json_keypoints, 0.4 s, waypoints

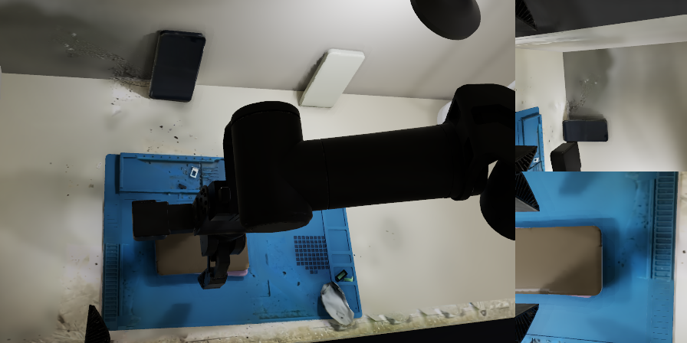R 362 -9 38, 0 -3 -100, 100 -1 0, 92. L 272 224 238, 96 -14 -23, -14 -99 0, 108. Camera 160 199 846, 36 -35 -87, -13 -94 32
{"right": {"points": [362.1, -5.5, 157.9, 306.2, -8.8, 38.0, 417.8, -9.9, 37.9]}, "left": {"points": [156.7, 240.5, 265.3, 263.3, 160.7, 237.9, 281.2, 287.4, 237.3]}}

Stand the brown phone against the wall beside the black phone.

{"right": {"points": [360.3, -4.5, 139.6, 304.0, -9.8, 20.0, 415.5, -9.6, 19.5]}}
